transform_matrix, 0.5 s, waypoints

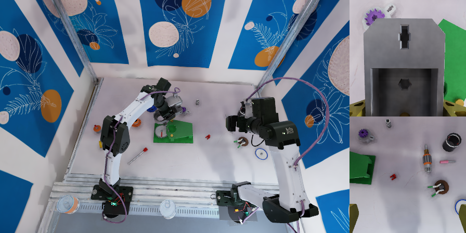R 245 -265 347, 63 7 -77, 11 -99 0, 93. L 404 47 156, 18 -38 -91, -88 -48 2, 54. Camera -165 18 991, 55 0 -84, 4 -100 3
right matrix: 0.770 0.110 0.629 0.245 0.083 -0.994 0.072 -0.265 0.633 -0.003 -0.774 0.347; gripper: 0.093
left matrix: 0.444 -0.877 0.183 0.404 -0.793 -0.480 -0.376 0.047 0.417 0.022 -0.909 0.156; gripper: 0.054

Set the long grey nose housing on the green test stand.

right matrix: 0.770 0.110 0.628 0.245 0.084 -0.994 0.072 -0.265 0.632 -0.003 -0.775 0.347
left matrix: 0.414 -0.882 0.228 0.393 -0.776 -0.472 -0.418 -0.003 0.476 -0.004 -0.880 0.147; gripper: 0.044
